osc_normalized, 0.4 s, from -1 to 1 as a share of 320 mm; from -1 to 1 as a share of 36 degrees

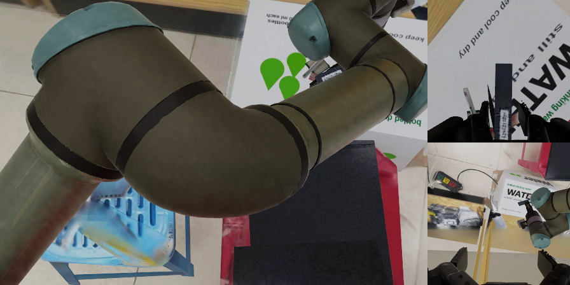R 377 -363 872, 50 0 -87, -2 100 -1, 88. L 628 -174 295, 0 1 -100, -87 -49 0, 41. Camera 146 -8 1285, 30 9 -95, 2 -100 -9

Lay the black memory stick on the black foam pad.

[0.000, 0.000, 0.000, 0.000, 0.000, 0.000, -1.00, 0.000, -0.001, -0.053, 0.000, 0.000, 0.000, 0.07]
